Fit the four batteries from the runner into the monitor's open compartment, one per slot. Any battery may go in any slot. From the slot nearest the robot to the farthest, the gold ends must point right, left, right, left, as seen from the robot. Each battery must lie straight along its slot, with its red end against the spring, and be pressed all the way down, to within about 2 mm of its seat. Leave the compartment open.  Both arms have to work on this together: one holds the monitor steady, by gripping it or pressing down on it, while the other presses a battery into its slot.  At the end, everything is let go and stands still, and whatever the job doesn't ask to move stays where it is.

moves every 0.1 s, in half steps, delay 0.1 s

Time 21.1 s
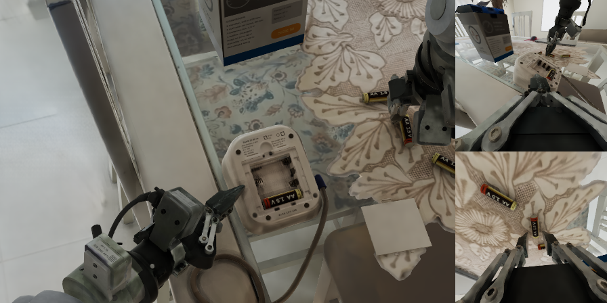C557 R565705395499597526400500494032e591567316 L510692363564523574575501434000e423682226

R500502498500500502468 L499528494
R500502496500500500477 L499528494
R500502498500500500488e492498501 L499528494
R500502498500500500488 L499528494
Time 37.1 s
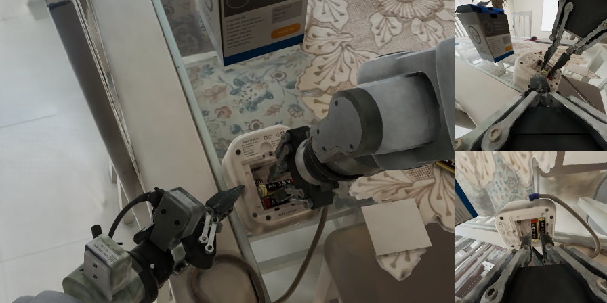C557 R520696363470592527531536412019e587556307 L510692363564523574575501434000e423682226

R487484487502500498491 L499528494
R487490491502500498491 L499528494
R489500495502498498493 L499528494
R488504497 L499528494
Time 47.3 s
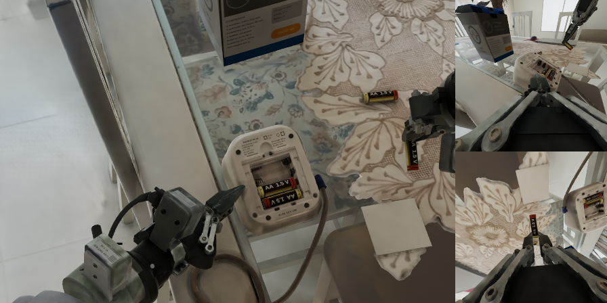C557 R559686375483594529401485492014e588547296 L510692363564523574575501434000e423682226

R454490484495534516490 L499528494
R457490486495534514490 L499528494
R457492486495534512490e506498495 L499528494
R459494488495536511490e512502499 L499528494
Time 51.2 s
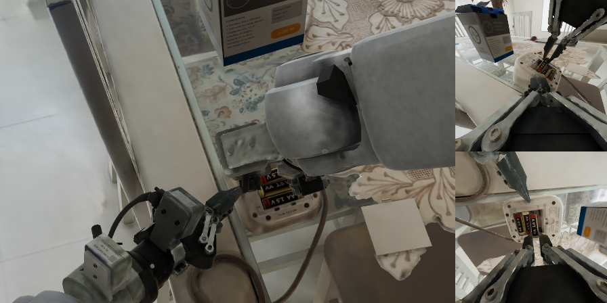C557 R523693369501592539469463588014e575555306 L510692363564523574575501434000e423682226

R489506495 L499528494
R492506497498498504490 L499528494
R492506497497498506490 L499528494
R496506498495496511490 L499528494
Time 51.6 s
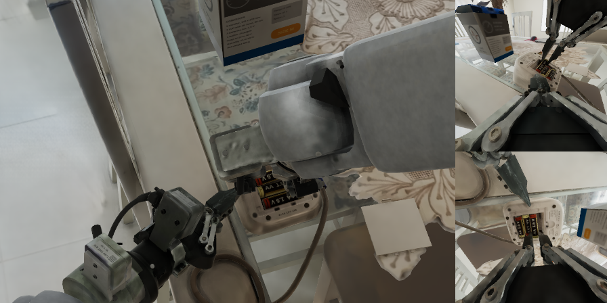C557 R522693369499592538470463588014e575555306 L510692363564523574575501434000e423682226

R496508498495494512490 L499528494
R498508498495496512490 L499528494
R498508498495496511490 L499528494
R496506496497496506490 L499528494
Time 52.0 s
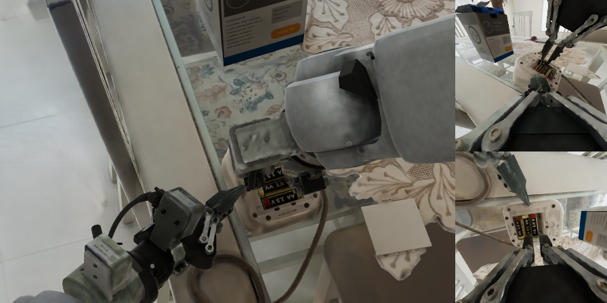C557 R522694369491593536470463588014e579556307 L510692363564523574575501434000e423682226

R498504496 L499528494
R495504494 L499528494
R495504494 L499528494
R495504494 L499528494
R496502496 L499528494
R498502496 L499528494
R498502496 L499528494
R498502496 L499528494
L499528494
L499528494
L499528494
R500500498500500500514 L499528494
R500500498500500500505 L499528494
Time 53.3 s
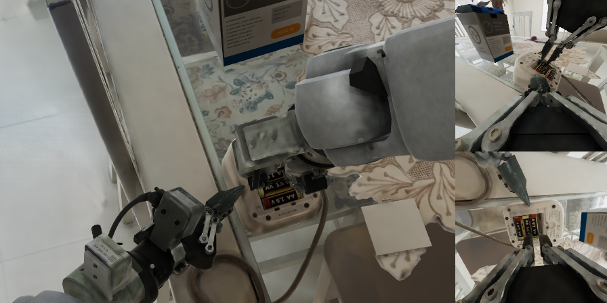C557 R522694369490593535469464588014e581556308 L510692363564523574575501434000e423682226

R500496496 L499528494
R506494497 L499528494
R506488495 L499528494
R504484498500500500500 L499528494
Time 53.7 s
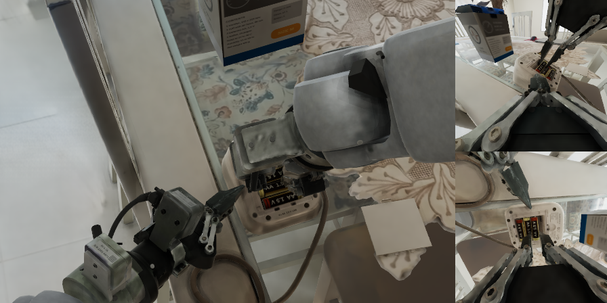C557 R521694368489593534469464588018e581556307 L510692363564523574575501434000e423682226

R504486502500498502492 L499528494
R507490505500498502492 L499528494
R509498509500500500494 L499528494
R509504511 L499528494
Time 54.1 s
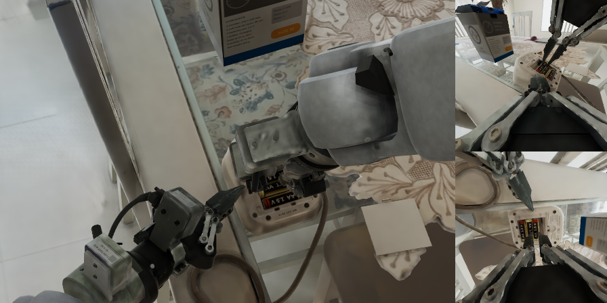C557 R520693366486594533467465588010e583556307 L510692363564523574575501434000e423682226

R509508513e507512511 L499528494
R509512511e505514514 L499528494
R509512511 L499528494
R509510511 L499528494
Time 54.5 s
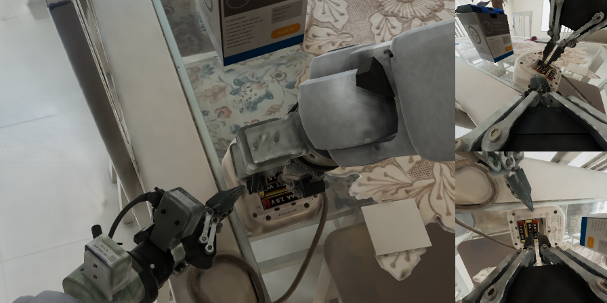C557 R520694367486593533467464588010e583557308 L510692363564523574575501434000e423682226

R511506509 L499528494
R511506507 L499528494
R511506507 L499528494
R511506507 L499528494
R511506507 L499528494
R511506507 L499528494
R511506507 L499528494
R511506507 L499528494
R514484499502502498524 L499528494
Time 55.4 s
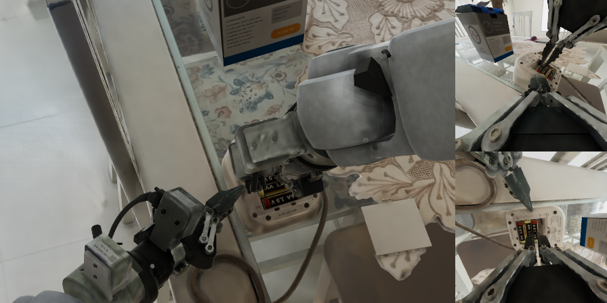C557 R519694368486593533468464588008e584557308 L510692363564523574575501434000e423682226

R517464490502502498524 L499528494
R535456513496506496519 L499528494
R552458541491508493507 L499528494
R553462557493510495500 L499528494
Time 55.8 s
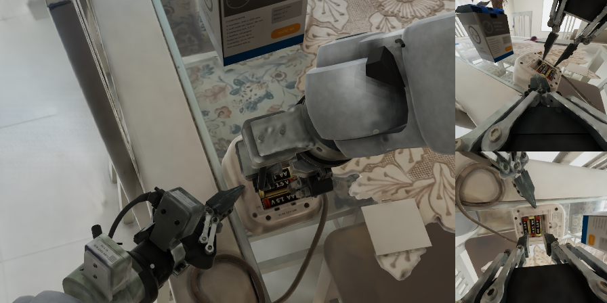C557 R524689367489595528468470590032e586555306 L510692363564523574575501434000e423682226

R552472564493510495500 L499528494
R555484569491512493500 L499528494
R553490572493512493500 L499528494
R551496570493510493500 L499528494
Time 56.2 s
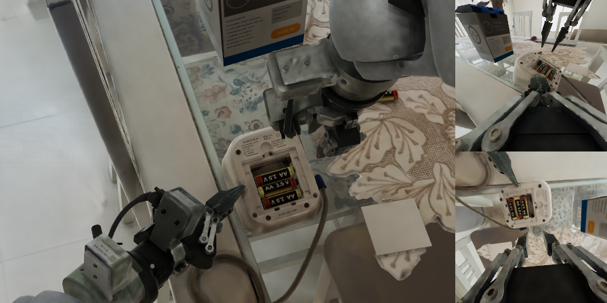C557 R534686378494598520472479594032e586557308 L510692363564523574575502434000e423682226

R553500572491510493500 L499528494
R551500570493510493500e499536532 L499528494
R551504570493510493500e497544536 L499528494
R547508570491512493500 L499528494
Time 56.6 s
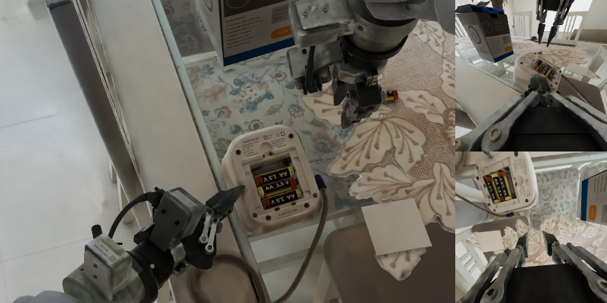C557 R541687388499599514475486596032e584563313 L510692363564523574575501434000e423682226

R544510568491510493500 L499528494
R542514564493510493500 L499528494
R539516557495510492500 L499528494
R535516549495508492500 L499528494
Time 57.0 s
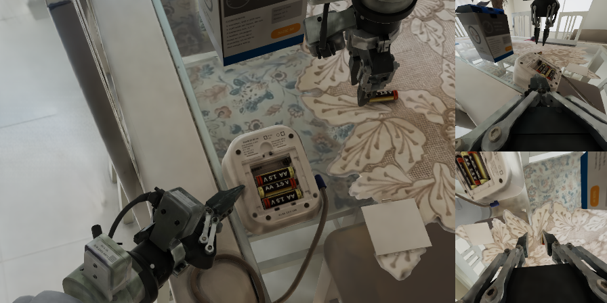C557 R548690398503600507480494598032e581572320 L510692363564523574575501434000e423682226

R528514542497506494500 L499528494
R525510536499506494500e498538520 L499528494
R518504520e507524511 L499528494
R507506515 L499528494
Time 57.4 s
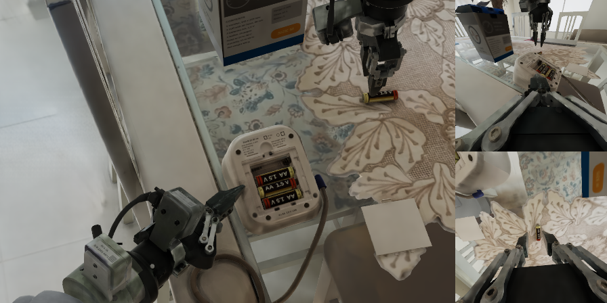C557 R551693403507600504483497598032e579579324 L510692363564523574575502434000e423682226

R509508513498504498500 L499528494
R513510513 L499528494
R511510515 L499528494
R509508513500502498500 L499528494
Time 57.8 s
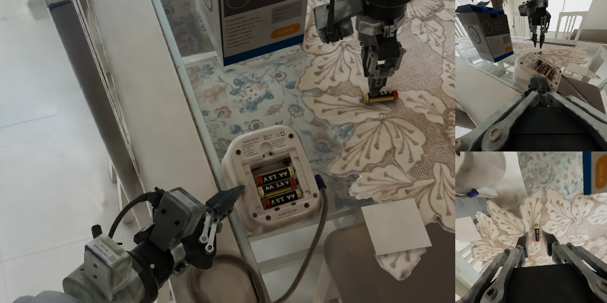C557 R552695404507600502484499599032e578583325 L510692363564523574575502434000e423682226

R509508513500504496500 L499528494
R509506513 L499528494
R507502509 L499528494
R509496507 L499528494
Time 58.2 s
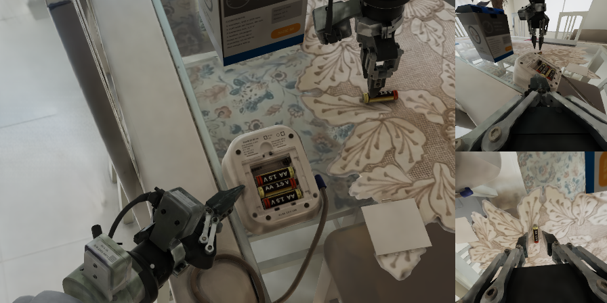C557 R552697405508600501484500599032e577585326 L510692363564523574575502434000e423682226

R507494505 L499528494
R507494505 L499528494
R507496505 L499528494
R504496504 L499528494
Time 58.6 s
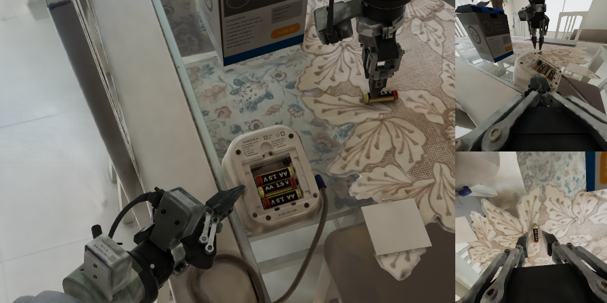C557 R553697406509600501485500599032e577585326 L510692363564523574575502434000e423682226

R502498502 L499528494
L499528494
L499528494
L499528494
R500514500 L499528494
R500526500498498500500 L499528494
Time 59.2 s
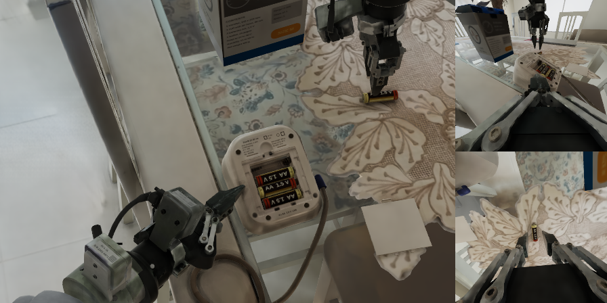C557 R553697407509600502485499599032e577586326 L510692363564523574575502434000e423682226

R500530496 L499528494
R500528496 L499528494
R498516498 L499528494
R498514498 L499528494
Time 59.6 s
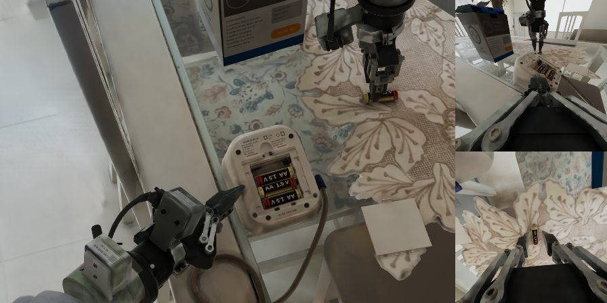C557 R554701406509600501485500599032e577588327 L510692363564523574575502434000e423682226

R496516498 L499528494
R496518498 L499528494
R496516498 L499528494
R496512498e512510505 L499528494
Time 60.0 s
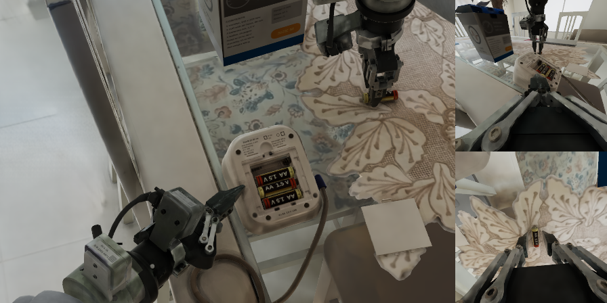C557 R554704406510600501484500599032e577590328 L510692363564523574575502434000e423682226

R496510498e512510505 L499528494
R494508497 L499528494
R498506498 L499528494
R498504500500500500468 L499528494
